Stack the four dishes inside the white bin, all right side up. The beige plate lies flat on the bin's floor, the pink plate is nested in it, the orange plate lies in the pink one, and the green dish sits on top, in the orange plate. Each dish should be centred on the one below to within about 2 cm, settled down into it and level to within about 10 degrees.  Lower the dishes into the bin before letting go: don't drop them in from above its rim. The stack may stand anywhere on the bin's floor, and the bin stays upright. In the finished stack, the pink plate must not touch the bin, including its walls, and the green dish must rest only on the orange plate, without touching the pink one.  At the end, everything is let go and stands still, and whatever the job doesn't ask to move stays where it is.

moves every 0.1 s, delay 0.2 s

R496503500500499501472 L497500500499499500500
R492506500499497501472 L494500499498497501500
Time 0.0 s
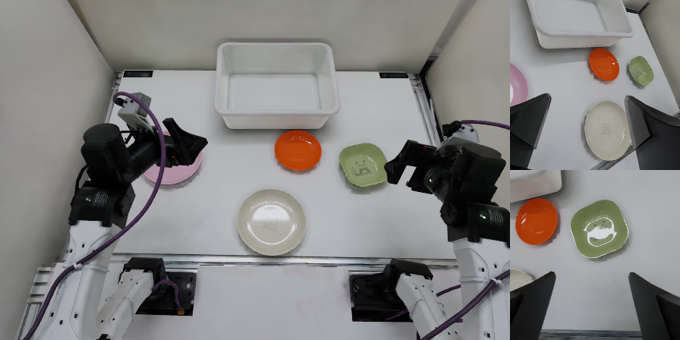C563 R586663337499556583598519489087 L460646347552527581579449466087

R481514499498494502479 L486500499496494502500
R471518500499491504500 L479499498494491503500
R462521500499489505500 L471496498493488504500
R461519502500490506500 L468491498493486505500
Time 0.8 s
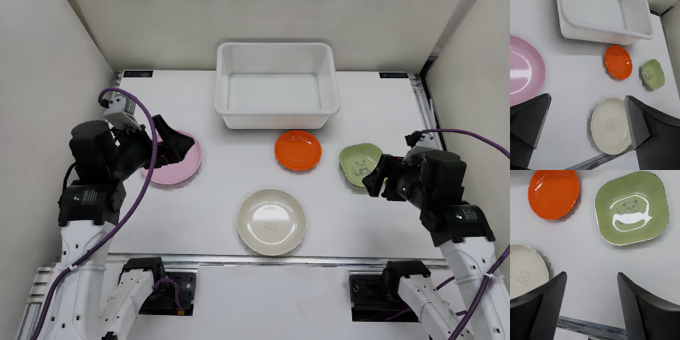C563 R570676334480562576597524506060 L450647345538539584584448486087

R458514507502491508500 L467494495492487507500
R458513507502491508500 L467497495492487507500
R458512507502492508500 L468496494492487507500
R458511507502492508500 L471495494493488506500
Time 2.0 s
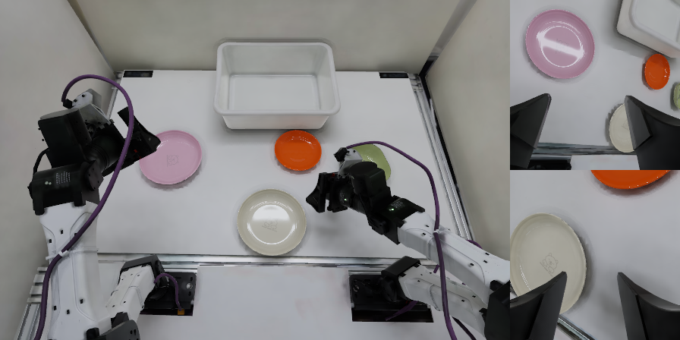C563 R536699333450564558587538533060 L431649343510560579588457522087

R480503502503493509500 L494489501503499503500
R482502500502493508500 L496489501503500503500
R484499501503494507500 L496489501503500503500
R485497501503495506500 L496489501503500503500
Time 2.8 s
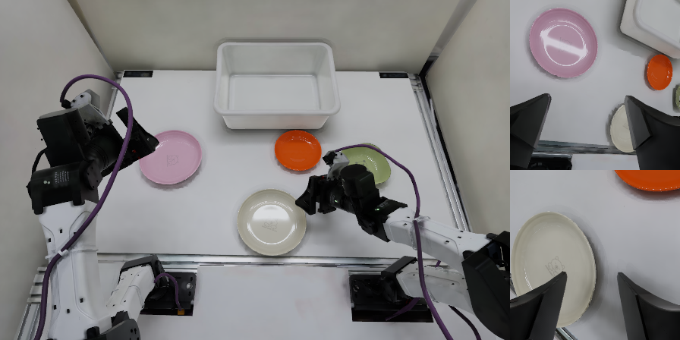C563 R531704333442561554581543539060 L430649343509561579588458523087

R492496501502496504500 L497494501
R493494502503497504500 L498498500
R494493503503498503500
R495494502503498503500
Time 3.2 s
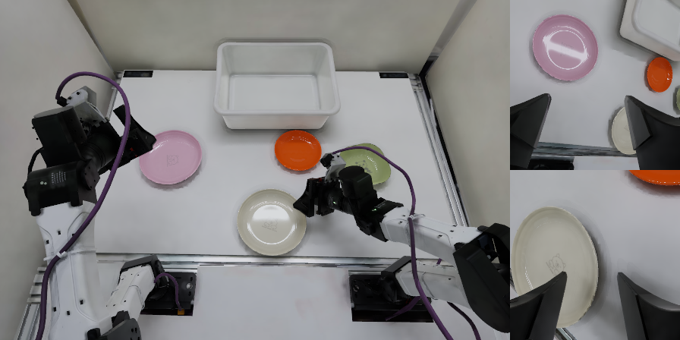C563 R530706332439560551579546541060 L429647343508559580589459522087

R496494502502498503500
R496495502502498503500
R496495501502498502500
R496495502502498502500
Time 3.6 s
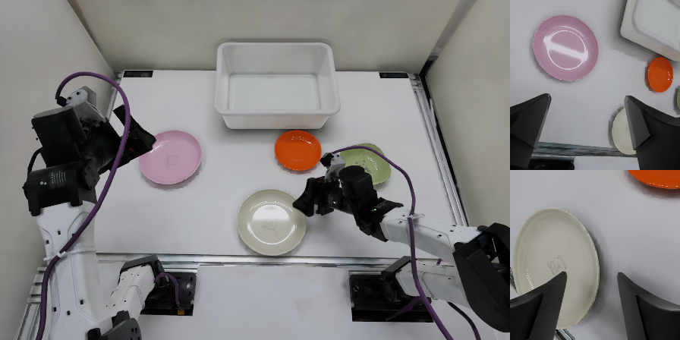C563 R529706333438559552579546541060 L429647343508559580589459522087

R497495502502498502500
R497495502502498502500
R497495502502498502500
R497495502502499502500
R497495502502499502500
R497496502502499502500
R497496502
R497496502
R498496501
R498497501
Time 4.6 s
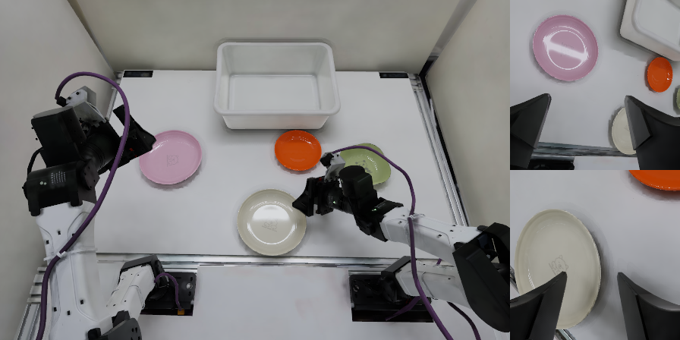C563 R529705333438559552578546542060 L429647343508559580589459522087

R498497501
R498497501
R498497501
R498497501
R498497501
R499498501
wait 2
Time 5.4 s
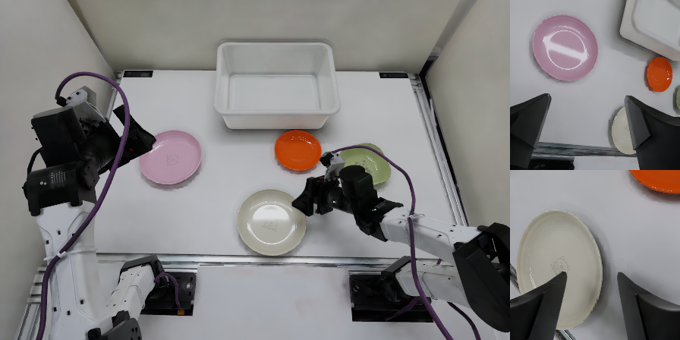C563 R528705333437557552577547543060 L429647343508559580589459521087

hold
R500503499
R500506499
R500508498
R500509498
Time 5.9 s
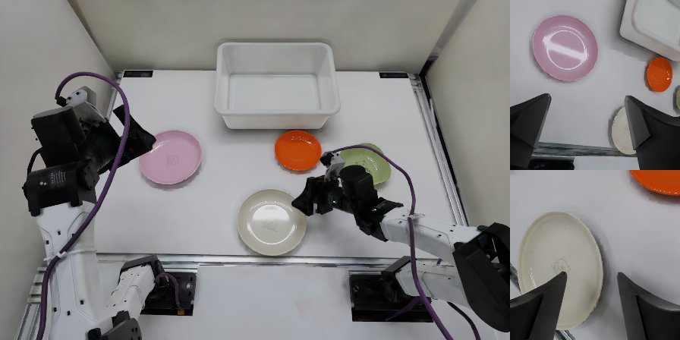C563 R528705333436557552577547543060 L429647343508559580589459521087

R499508499
R498506499
R498506500
R497506500
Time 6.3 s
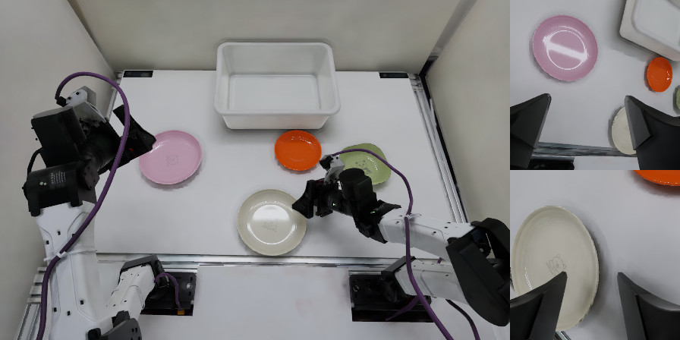C563 R529708332437558551577547543060 L429647343508559580589459521087

R498506501
R498507500
R497507500
R497506501
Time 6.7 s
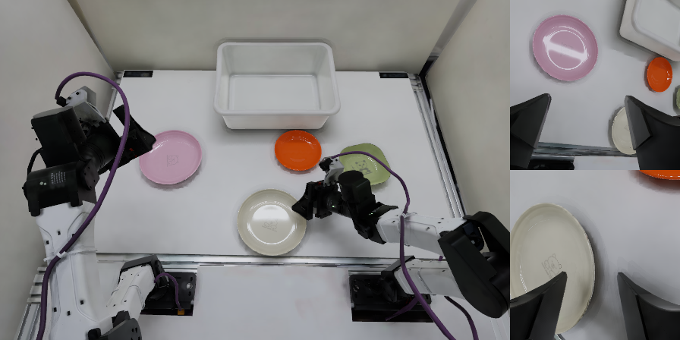C563 R529711332437558551577547543060 L429647343508559580589459521087

R497507501
R497506501
R497507500
R498510498
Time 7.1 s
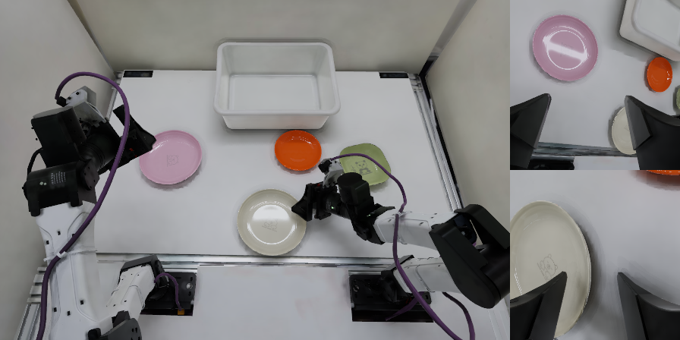C563 R529713332436557552577547543060 L429647343508559580589459521087

R500500500500500500500
R500500500500500500500
hold
R500501497
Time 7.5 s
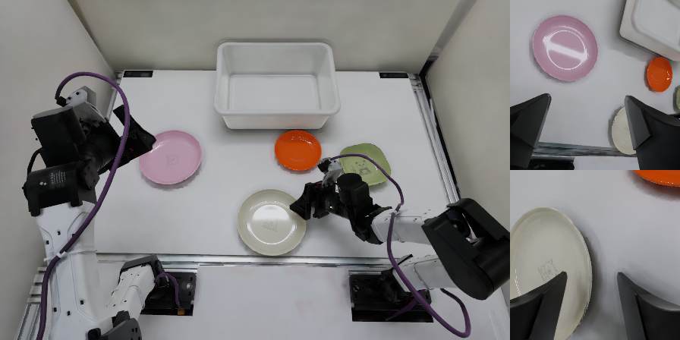C563 R528712334435554553576547545059 L429647343508559580589459521087

R500501497499500499460
R500501497499500499460
R500501497499500499460
R500501498499500499479
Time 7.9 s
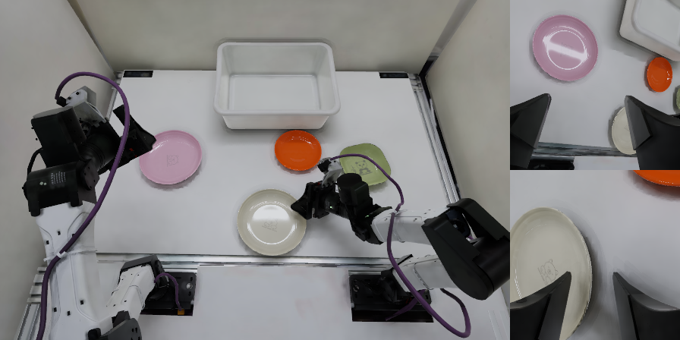C563 R528712334435554553576547545035 L429647343508559580589459521087

R500501498499500499484
hold
R502501499
R501501499
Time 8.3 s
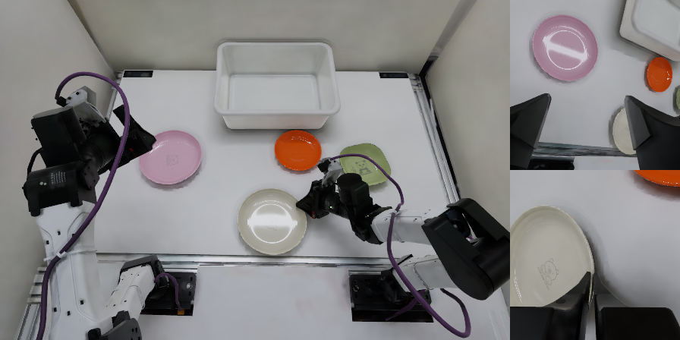C563 R527712333435554553576547545003 L429647343508559580589459521087

hold
R501496499
R501491499
R502478500497501497498
R500465502496501496498
R500443509494503494498
R501430513492504492498
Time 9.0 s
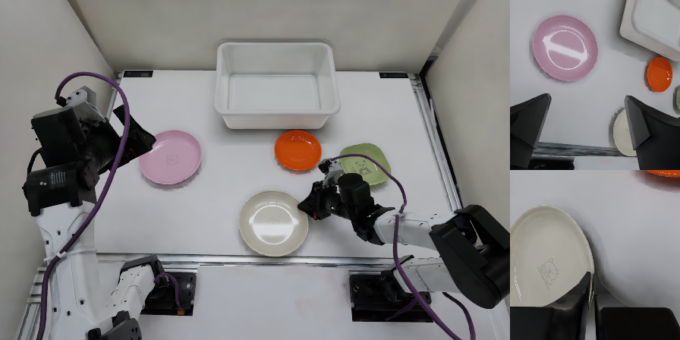C563 R529710332436558551577547543003 L429647343508559580589459521087

R505430520490505490498
R510439522488507489498
R513453531489508491498
R514462539490510493498
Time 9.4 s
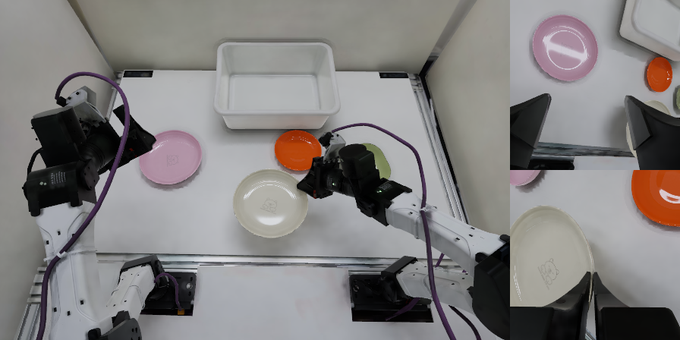C563 R526684341439559553579545541003 L429647343508559580589459521087

R512472541494509495498
R508475541497507498498
R505475539501506500498
R502479530502504501498
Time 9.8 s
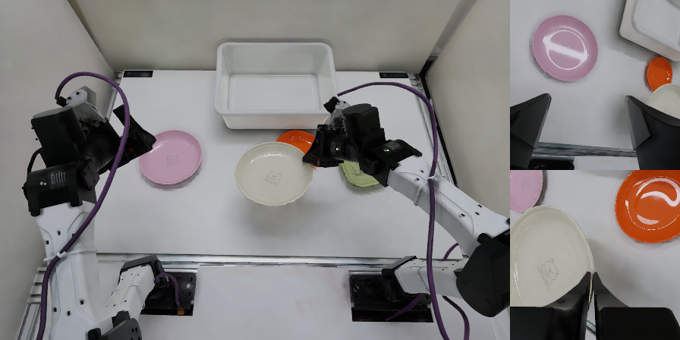C563 R529675352447566553585544530003 L429647343508559580589459521087

R500477533504504502498
R500475537504504503498
R500472546505506503498
R500475538505505503498
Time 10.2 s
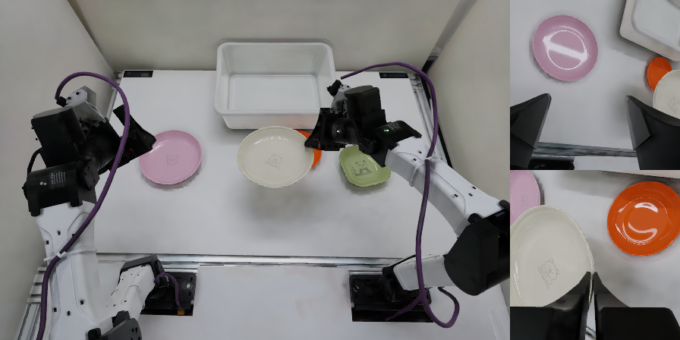C563 R530671362450566556586543526003 L429647343508559580589459521087

R499477537505505503498
R499477538505505503498
R499474548506506504498
R500477540505506504498
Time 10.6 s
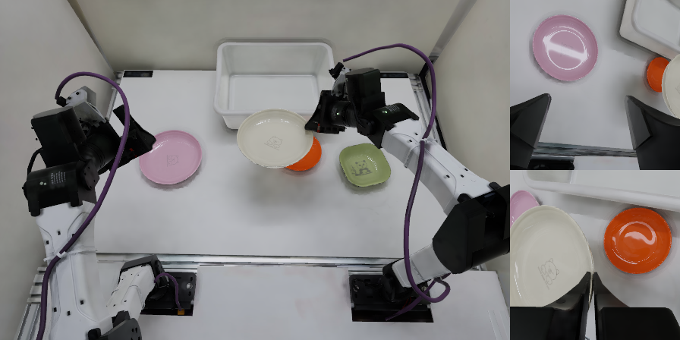C563 R531667374452564560587544524003 L429647343508559580589459521087

R500480540504506504498
R498480541504506504498
R497478550505507504498
R499482541504507503498
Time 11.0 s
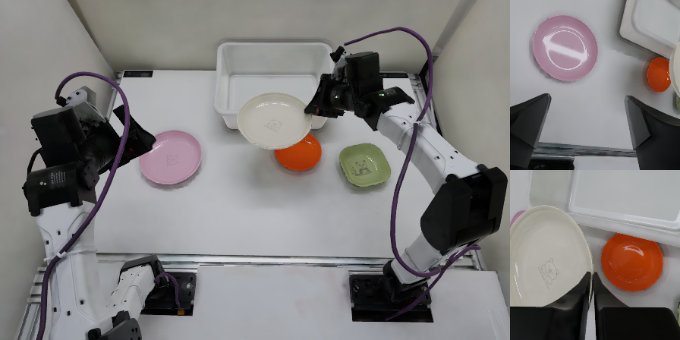C563 R531665384453562563587544522003 L429647343508559580589459521087

R500486540504507503498
R500487540503508503498
R498485549504508503498
R500486540504507503498
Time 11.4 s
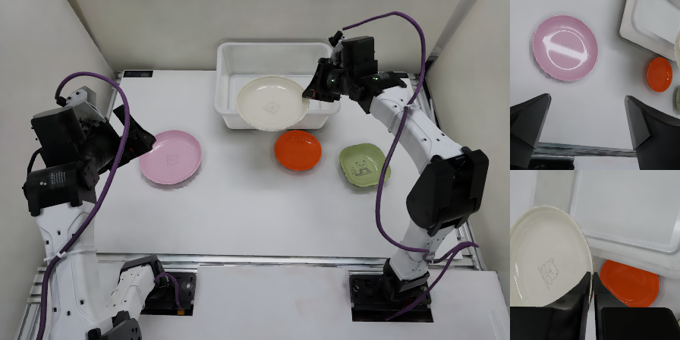C563 R530663396455560566588544520003 L429647343508559580589459521087

R500491539504508502498
R500494539504508502498
R498491549506509503498
R499491540505507503498
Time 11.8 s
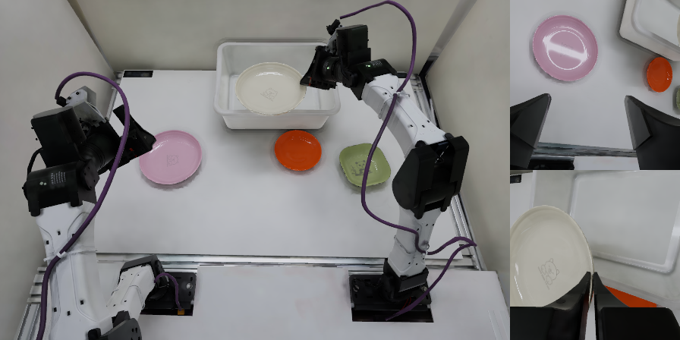C563 R530663409459558570589543516003 L429647343508559580589459521087

R500498538504508502498
R501501537504509501498
R499501545506510501498
R500500535505508502498
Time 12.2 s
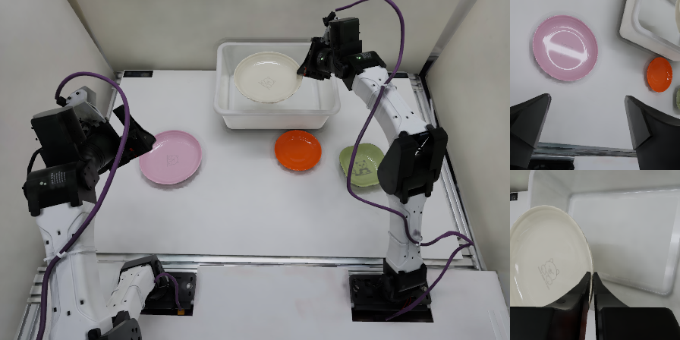C563 R529666421463556574590542513003 L429647343508559580589459521087

R501512527502508500498
R503520520499507498498
R502522523500507497498
R501514519501506498498
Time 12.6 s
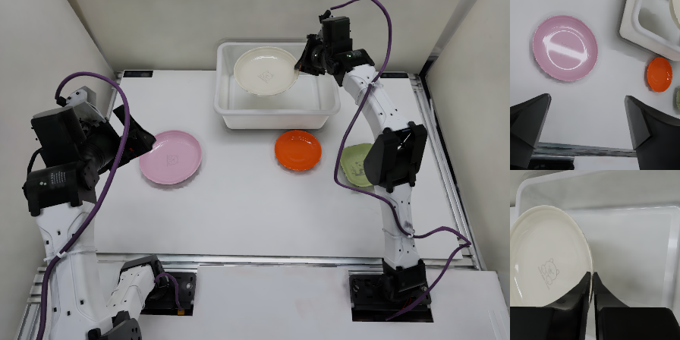C563 R529673430467556576591540509003 L429647343508559580589459521087

R501522513499504498498
R502525509499503497498
R500523511501501497498
R499518512502501498498
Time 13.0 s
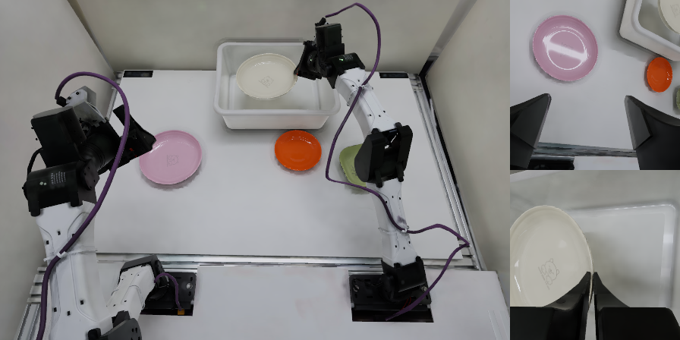C563 R529684434472561574593537504003 L429647343508559580589459521087

R498517514504500499498
R497511515507499500498
R496503516509499501498
R496501516509498501498
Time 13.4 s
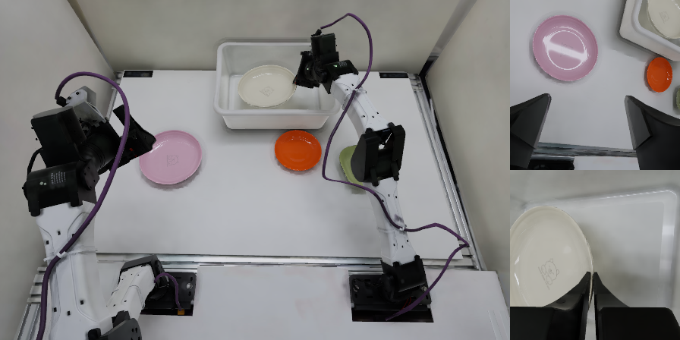C563 R530694435474564572594535503003 L429647343508559580589459521087

R496495515509499501498
R495494515509499501498
R495499513507499501498
R496504511506499501498
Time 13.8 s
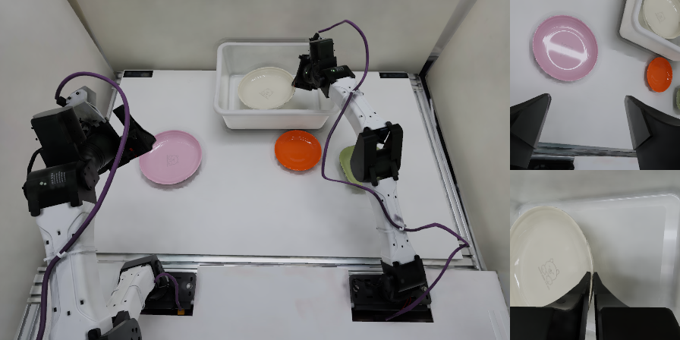C563 R529696437473561574594534506003 L429647343508559580589459521087

R496507510505499501498
R495506510506498501498
R495500509506498501498
R496497508505499501498
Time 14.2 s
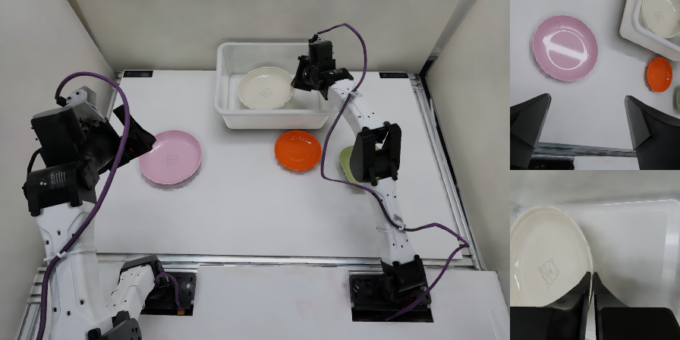C563 R529699438473561575594534507003 L429647343508559580589459521087

R495495507505499502498
R496495507504499502498
R496495506504499502498
R495495505504499502498
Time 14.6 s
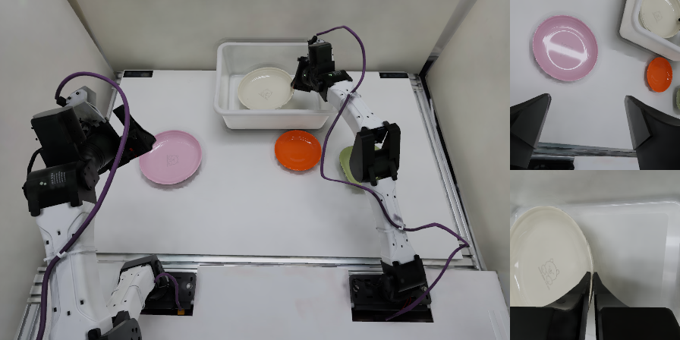C563 R529700439473560575594534508003 L429647343508559580589459521087

R496494506504499502498
R496494506504499501498
R496492506504499502498
R496492506504499502498
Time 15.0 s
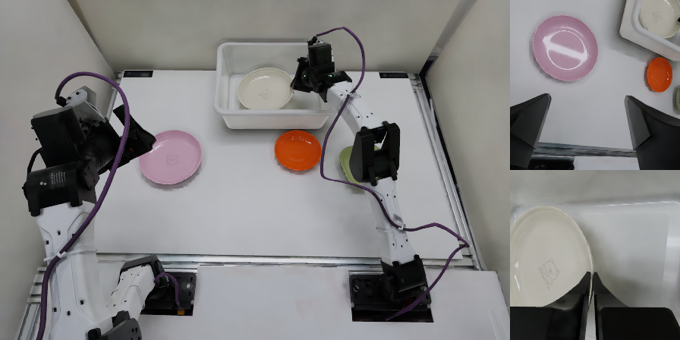C563 R529701439472560575594534508003 L429647343508559580589459521087

R496492506504499502498
R496492506504499502498
R496492506504499502498
R496492506504500501498
R497493505503500501498
R498492504
R499491503
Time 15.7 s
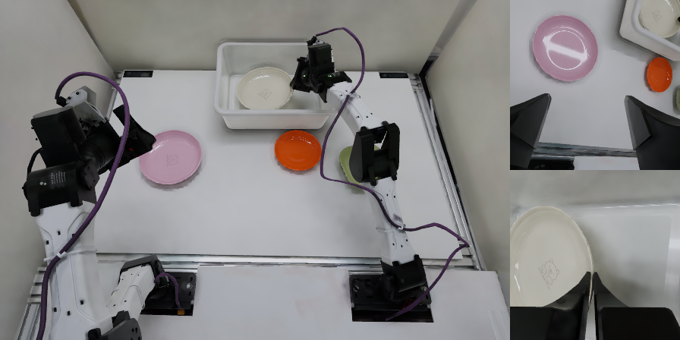C563 R528701439471559576594534509003 L429647343508559580589459521087

R499490503
R499491502
R499491502
R499491502
R498491502
R499491502
R498491502
R499491502
R499494502
R500498502501500500498
R500503501500500500498
R501508500498500499498
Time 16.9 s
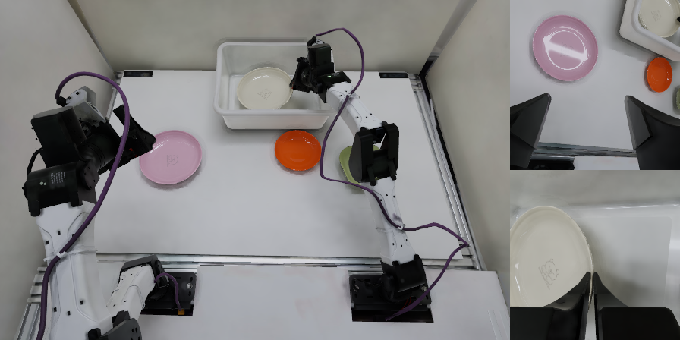C563 R528701440471558576593534509003 L429647343508559580589459521087

R502512499
R502513499497500499498
R503512497497500499498
R503513497497501499498
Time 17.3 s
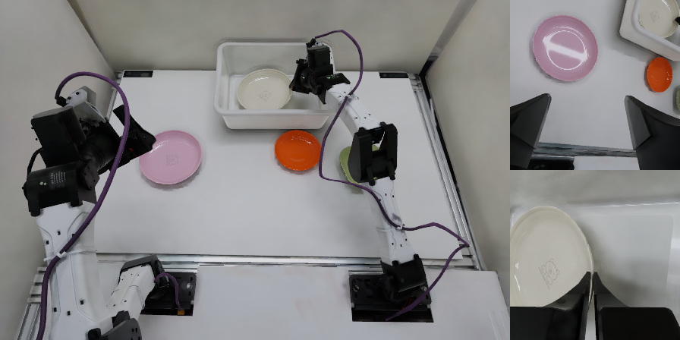C563 R528704440472559575594534509003 L429647343508559580589459521087

R506516498496501499498
R509519500496502499498
R511521500496502499514
R512519501496502498508
